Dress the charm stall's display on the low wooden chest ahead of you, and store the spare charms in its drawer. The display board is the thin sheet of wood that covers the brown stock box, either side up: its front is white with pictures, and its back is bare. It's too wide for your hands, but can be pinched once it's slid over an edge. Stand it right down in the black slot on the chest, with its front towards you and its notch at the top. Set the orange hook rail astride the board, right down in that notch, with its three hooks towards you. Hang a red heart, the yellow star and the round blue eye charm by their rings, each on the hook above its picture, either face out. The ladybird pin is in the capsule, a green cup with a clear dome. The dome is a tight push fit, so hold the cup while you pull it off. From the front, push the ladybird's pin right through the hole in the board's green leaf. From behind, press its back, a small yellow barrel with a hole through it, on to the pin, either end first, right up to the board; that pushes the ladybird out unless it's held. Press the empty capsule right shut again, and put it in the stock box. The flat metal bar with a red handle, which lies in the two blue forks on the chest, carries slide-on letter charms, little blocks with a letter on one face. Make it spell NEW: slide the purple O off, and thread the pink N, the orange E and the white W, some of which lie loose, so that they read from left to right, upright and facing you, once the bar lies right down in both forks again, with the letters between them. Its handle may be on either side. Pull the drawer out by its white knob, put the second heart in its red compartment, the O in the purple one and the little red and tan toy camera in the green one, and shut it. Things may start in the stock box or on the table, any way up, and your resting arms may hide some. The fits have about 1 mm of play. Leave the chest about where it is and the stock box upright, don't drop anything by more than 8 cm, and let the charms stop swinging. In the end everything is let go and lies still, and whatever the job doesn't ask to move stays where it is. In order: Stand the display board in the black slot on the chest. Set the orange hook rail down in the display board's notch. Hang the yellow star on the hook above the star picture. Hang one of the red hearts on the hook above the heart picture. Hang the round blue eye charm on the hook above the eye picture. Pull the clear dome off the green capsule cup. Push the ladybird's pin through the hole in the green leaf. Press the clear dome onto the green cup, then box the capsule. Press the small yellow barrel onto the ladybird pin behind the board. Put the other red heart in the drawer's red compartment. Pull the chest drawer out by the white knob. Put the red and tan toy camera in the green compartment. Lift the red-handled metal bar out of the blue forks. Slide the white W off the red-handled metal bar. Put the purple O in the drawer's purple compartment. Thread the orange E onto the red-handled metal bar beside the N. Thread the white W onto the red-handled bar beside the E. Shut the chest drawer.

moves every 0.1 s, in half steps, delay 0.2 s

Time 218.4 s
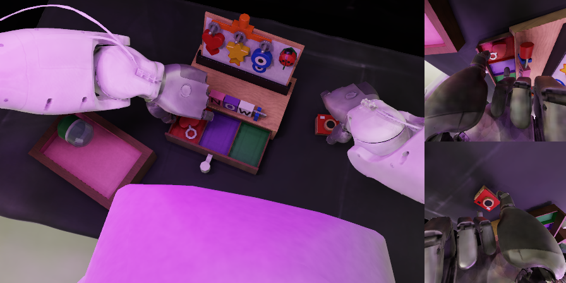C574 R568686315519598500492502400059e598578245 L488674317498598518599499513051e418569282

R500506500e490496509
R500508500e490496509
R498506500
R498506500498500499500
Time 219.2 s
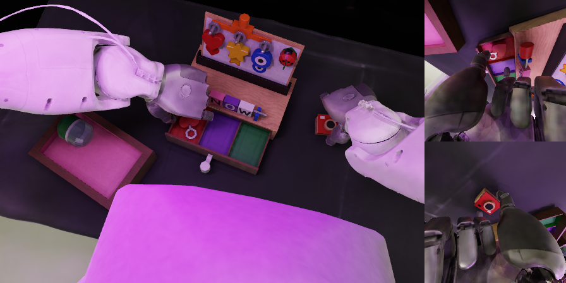C574 R569688315520598500492501400059e597579247 L488674317498598518599499513051e418569282

R498504499
hold
hold
hold
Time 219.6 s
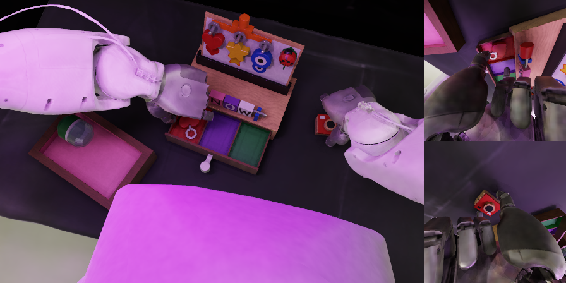C574 R569689314520598499492501400059e596580247 L488674317498598518599499513051e418569282

R498500500500502500460
R500500500500502500460
R500500500500500500462
R500500500500500500462
R500500500500500500462
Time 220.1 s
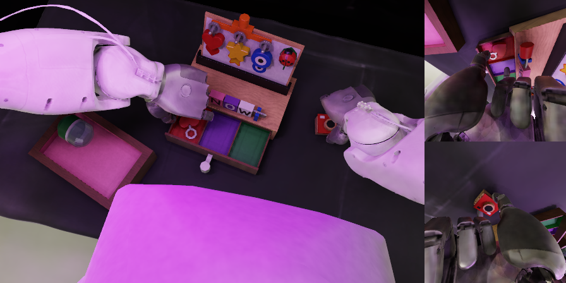C574 R569689315520598499491501400041e597579247 L488674317498598518599499513051e418569282

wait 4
R500472500
R500444500
R495432503
R490430502
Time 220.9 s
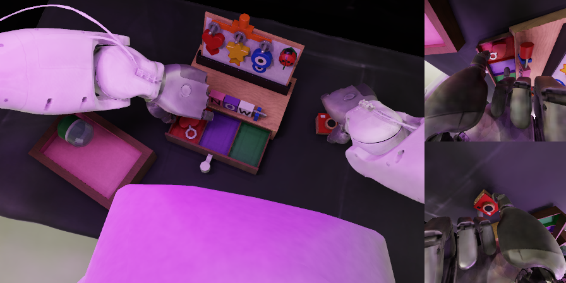C574 R568684314520598499492501400041e598576245 L488674317498598518599499513051e418569282

R486432501
R486436501
R492464502
R499490502
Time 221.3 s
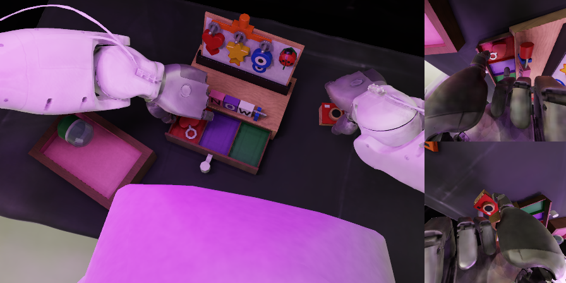C574 R565669314520598499492501400041e600568242 L488674317498598518599499513051e418569282

hold
hold
R491500498500496502490e500500500
R464494494499480506490e500498500
R429486486498460511490e500494500
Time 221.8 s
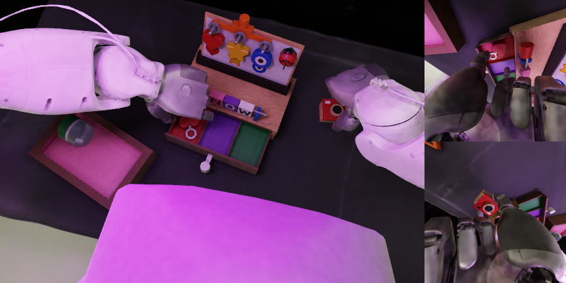C574 R565668314519598500493501400041e600566242 L488674317498598518599499513051e418569282

R407482473499446515490e498492499
R397478459497438515490e498492499
R402476446495434514490e498492499
R414478435494434510490e498492499
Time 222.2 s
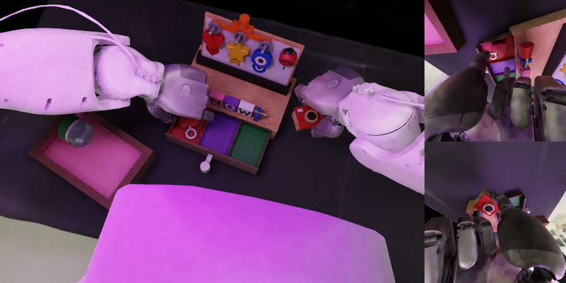C574 R546665309509600503531501405041e600565241 L488674317498598518599499513051e418569282

R432480434495440505490e498492499
R456484447495454505490e500494498
R475490467497472503490e500496500
R491496488500490500490e500498500
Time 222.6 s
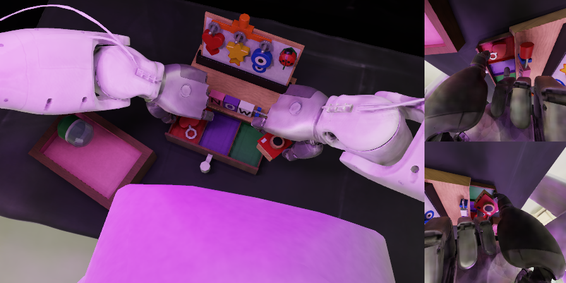C574 R532661296502600502566500424041e599564241 L488674317498598518599499513051e418569282

hold
hold
hold
hold
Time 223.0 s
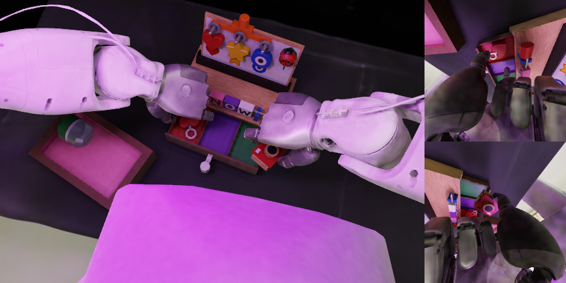C574 R530660293502600501572500430041e598564242 L488674317498598518599499513051e418569282

R498508509502494500490e492502510
R490528527509480494490e471510532
R478550538514464490490e447520552
R467558541514454488490e434526559
R465554533512456489490e435528553
R473536517507470494490e456520531
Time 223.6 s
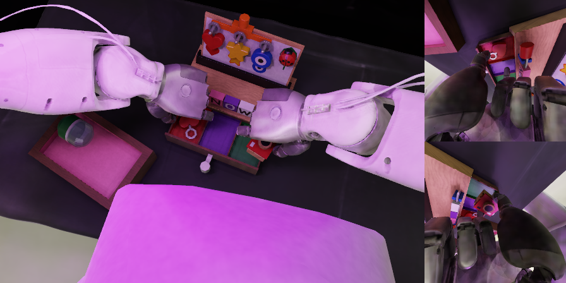C574 R526669302506599511586500449041e591566249 L488674317498598518599499513051e418569282

R488514503501488498490e482508513
hold
hold
hold
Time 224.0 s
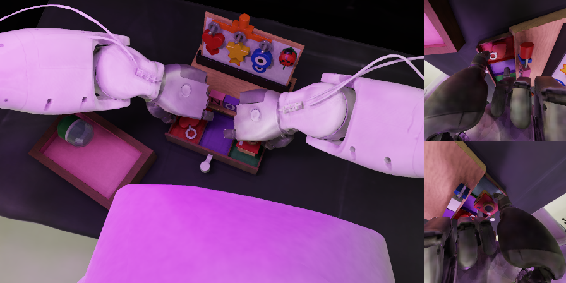C574 R522673304507599515592499461041e584570255 L488674317498598518599499513051e418569282

hold
R500506500
R500512500
R500514500
R500512500
R500510500
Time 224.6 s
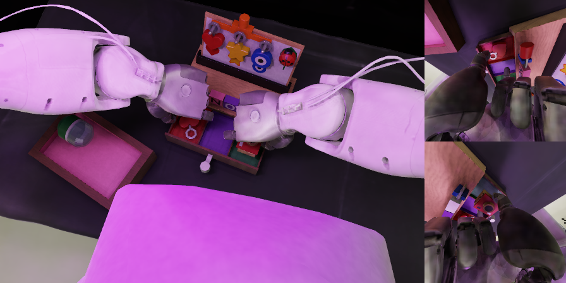C574 R523675304508599515592499461041e583570255 L488674317498598518599499513051e418569282

R498510500
R498508500
R500506500
R500506500
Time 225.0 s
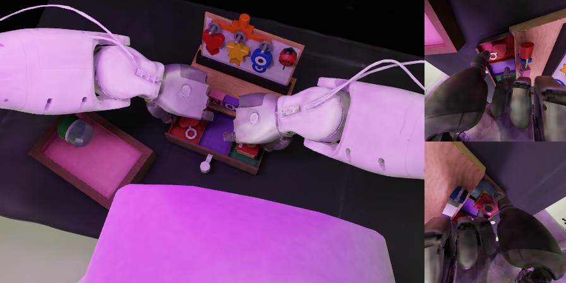C574 R522677304508599515592499461041e583572256 L488674317498598518599499513051e418569282

R500508500
R500508500
R500506500
R500506500
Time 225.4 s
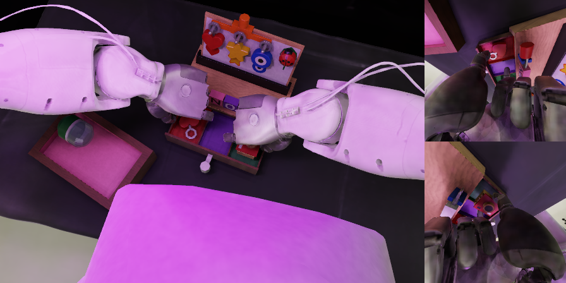C574 R523678303508599515592499461041e583573256 L488674317498598518599499513051e418569282

R498506500
R498506500
R500506502
R500506502
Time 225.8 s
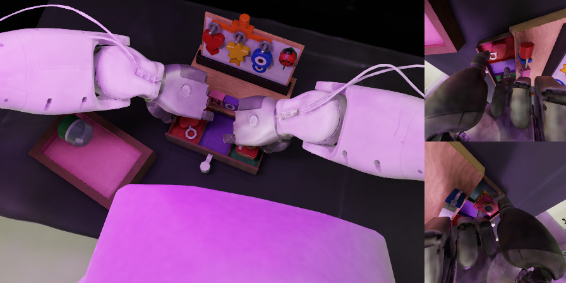C574 R522680303508599515592499461041e582574256 L488674317498598518599499513051e418569282

R500508500
R500506500
hold
hold
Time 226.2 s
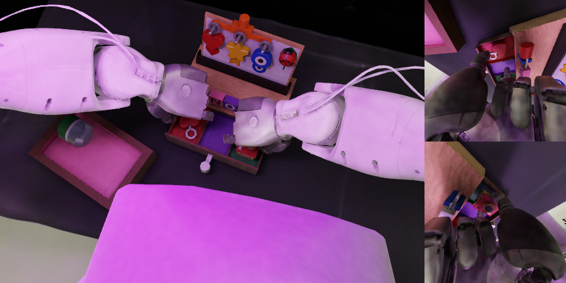C574 R523681303508599515592499461041e582575256 L488674317498598518599499513051e418569282

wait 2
R500500500500500500518
R500500500500500500518
R500500500500500500516
hold
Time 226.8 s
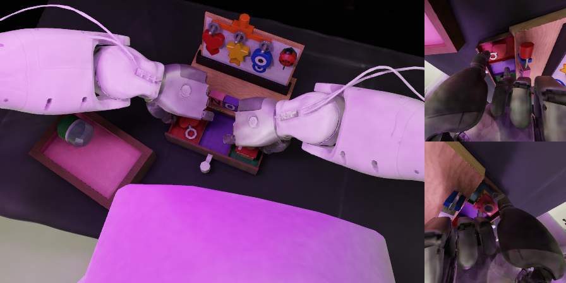C574 R523681304508599515592499461046e582575256 L488674317498598518599499513051e418569282

hold
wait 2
R499472494 L500484500
R498444490 L500468500
R517436492 L500462500
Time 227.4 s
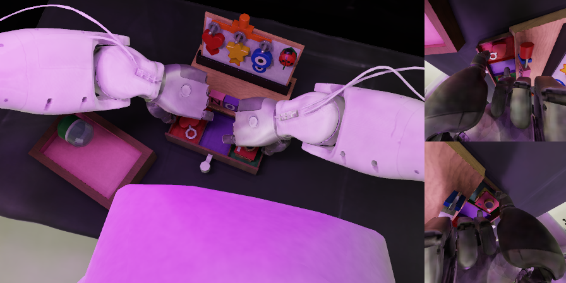C574 R522680303508599515592499461053e583574256 L488673317498598518599499513051e418569282

R536438489 L500460500
R545446489 L500460500
R545452491 L500462500
R526472496 L500478502
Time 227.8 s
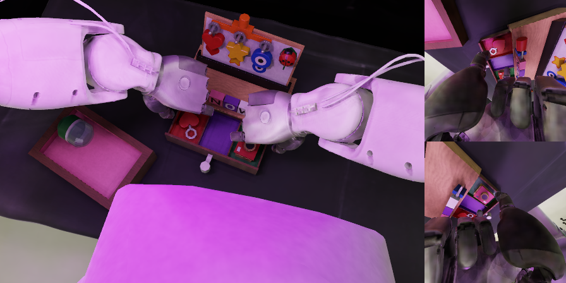C574 R528666301508599515592499461054e588564251 L488664316498598518599499513051e415564280

R506492501 L500494502
hold
hold
hold
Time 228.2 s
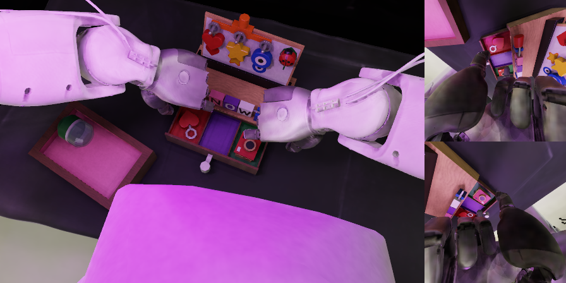C574 R531663300508599515592499461054e591561247 L488661317498598518599499513051e414563279

L506500501495494497500e498506500
L520502505486478487500e490526502
L532502513475458475500e475550500
L530502523465440467500e466568494
L513504538458428465500e458576488
L489508546455426466500e455576478
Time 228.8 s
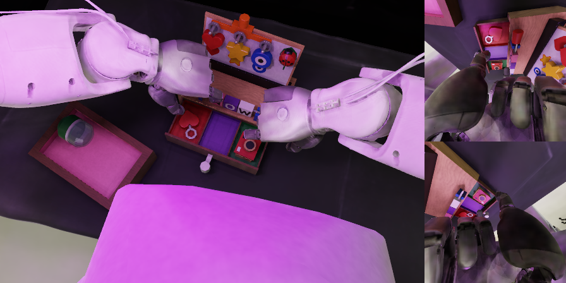C574 R531662300508599515592499461054e592561247 L494661319509599505592489537051e411570279

L467510549453428468500e456568472
L452514547457436475500e462554470
L451514537467450481500e471540472
L466510521479470489500e481524482
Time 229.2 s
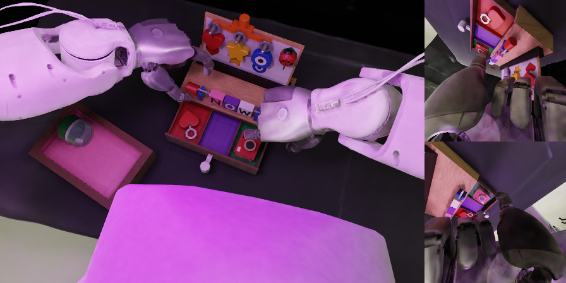C574 R531662300508599515592499461054e592561247 L491662328537592485556491583051e402584275

L485506508491488496500e492508494
hold
hold
hold
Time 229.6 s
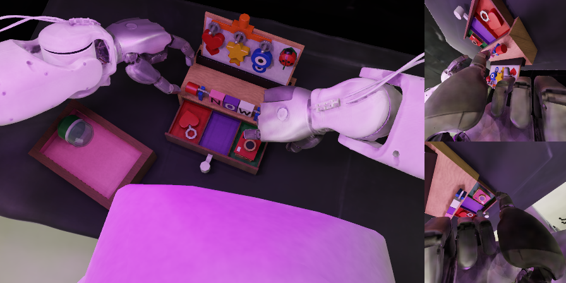C574 R531662300508599515592499461054e592561247 L485664332547586481539500592051e399589271

hold
L504508499500500500486
L507516496500500500486
L509518496
L509516496
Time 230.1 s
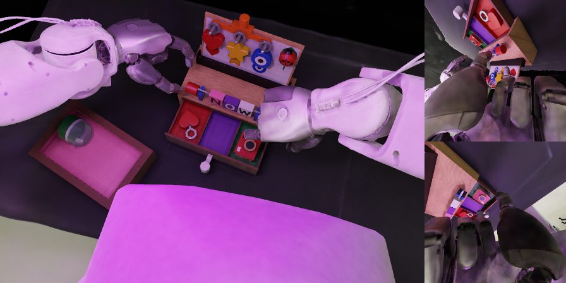C574 R531662300508599515592499461054e592561247 L486665332547586481538500592038e399590272

L507516496
L507514496
L505510497
L504510499
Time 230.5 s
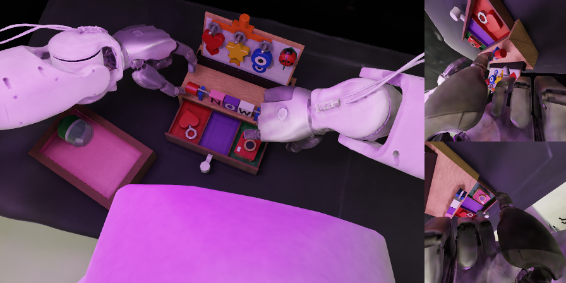C574 R531662300508599515592499461054e592561247 L488668331547586481538500592038e401591273

L506510499
L505510497
L503510497
L503508497
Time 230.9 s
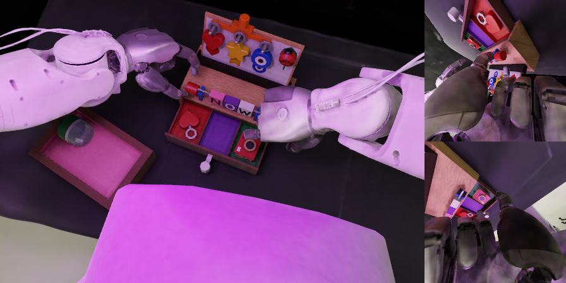C574 R531662300508599515592499461054e592561247 L489670331547586481538500592038e402592273

L504506499
L504506499
L503506497
L503506497
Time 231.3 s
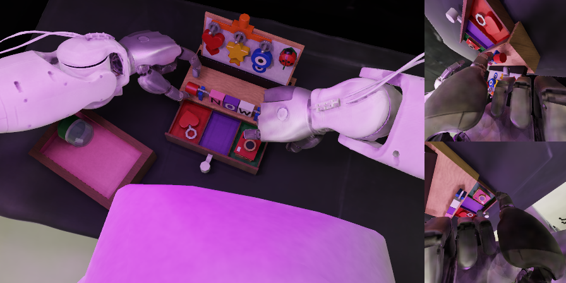C574 R531662300508599515592499461054e592561247 L489671331547586481538500592038e402593274

L504506499
L502508500
L502508500
L503506497
